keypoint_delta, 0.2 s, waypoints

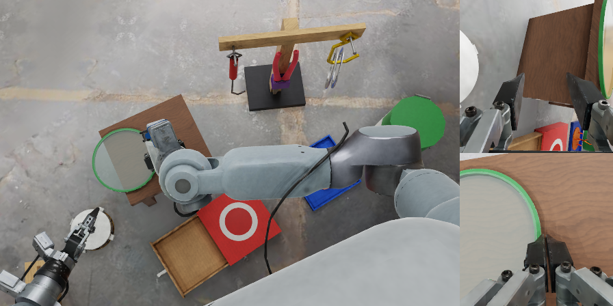R -171 1020 268, -31 86 40, 89 12 44, 3. L -321 1060 110, 30 52 80, 38 -83 40, 40. Camera 1200, 0 97 24, 100 0 0

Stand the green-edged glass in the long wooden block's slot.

R500500500496499498504501502 L500509501505469505519470520
